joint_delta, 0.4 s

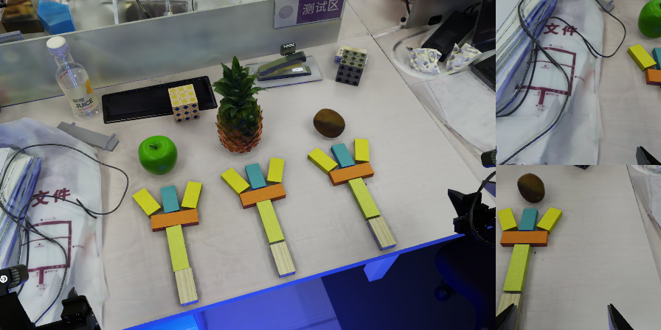R joints -41 40 34 -34 -34 -24, 241 -379 161, 82 1 -57, 0 -100 -1, 60. L joints -13 30 32 -34 -12 -7, 238 279 163, 82 0 -57, 0 -100 1, 87. Camera 3 52 720, 56 -15 -82, -27 -96 0

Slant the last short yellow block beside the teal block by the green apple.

R500500500500500500501 L530486504483526522501
